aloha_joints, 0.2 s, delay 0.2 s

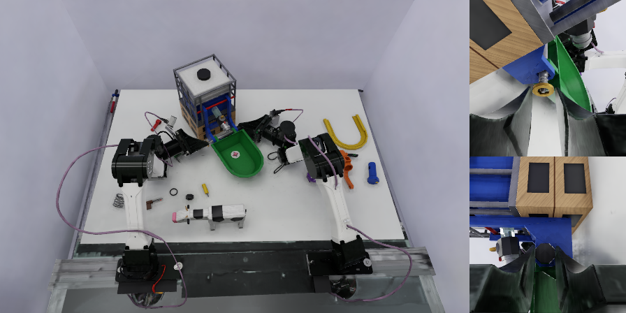R joints 17 152 85 67 -37 91, 530 -12 60, 59 81 1, 1 0 -100, 22. L joints -2 136 56 81 59 -60, 447 143 64, 51 -86 1, -44 -25 86, 26. Camera -169 60 981, 52 -3 -86, -3 -100 2
[-0.027, 2.371, 0.979, 1.406, 1.021, -1.049, 0.28, 0.296, 2.647, 1.479, 1.164, -0.643, 1.581, 0.24]

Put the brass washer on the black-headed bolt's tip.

[-0.039, 2.360, 0.991, 1.370, 1.019, -1.033, 0.00, 0.296, 2.647, 1.479, 1.164, -0.643, 1.581, 0.00]
